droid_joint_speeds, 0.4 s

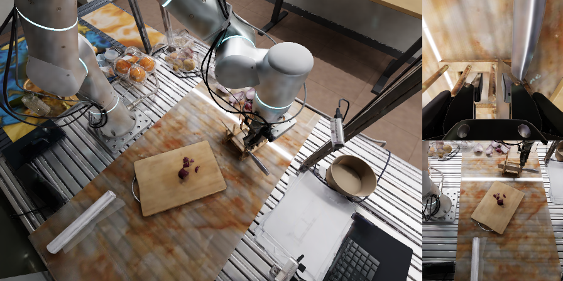R joints 37 -31 0 105 0 46 49, 554 287 82, 0 0 -100, -21 -98 0, 28. Camera 658 -83 790, -31 34 -89, 75 67 0

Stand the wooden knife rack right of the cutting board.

[0.00, -0.01, 0.00, 0.00, 0.00, 0.01, 0.00, 0.71]
